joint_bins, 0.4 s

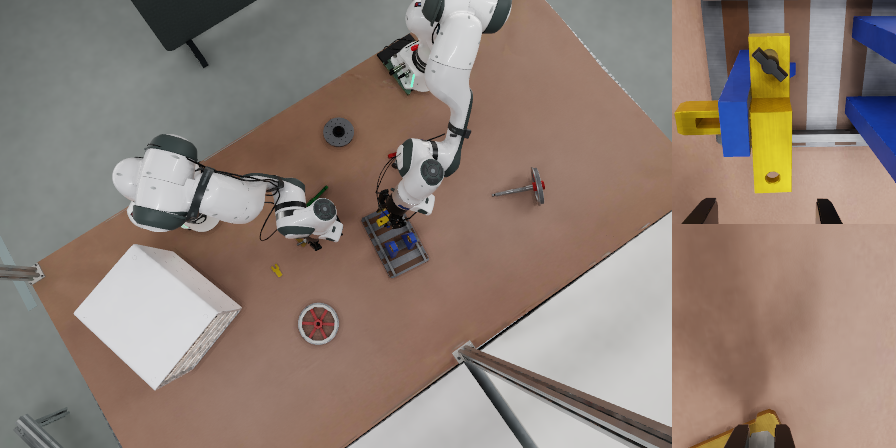R joints 19 13 25 -141 -23 140 -20, 312 -242 54, -4 -23 -97, 99 -12 -1, 15. L joints -42 19 -7 -116 -18 146 -116, 415 17 169, 0 -30 -95, 99 -13 4, 52. Camera 547 -258 1466, -16 9 -98, 56 83 -1

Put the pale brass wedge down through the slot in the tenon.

133 136 136 138 85 125 56 0 128 128 128 128 128 128 128 151
